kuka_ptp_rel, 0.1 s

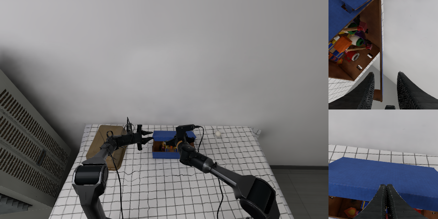R joints 50 100 -78 -56 41 74, 401 -19 231, 79 11 -60, 15 -99 1, 0. L joints 3 107 -64 -91 55 0, 438 133 183, 47 -79 -39, 64 0 77, 25. Camera -67 48 936, 69 1 -73, 1 -100 0

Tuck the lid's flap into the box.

R: PTP_REL {A1 -1.47, A2 0.70, A3 -1.64, A4 3.78, A5 0.10, A6 -5.12}
L: PTP_REL {A1 0.36, A2 -0.10, A3 -0.15, A4 0.48, A5 0.45, A6 -0.35}
L: GRIP(25.7)
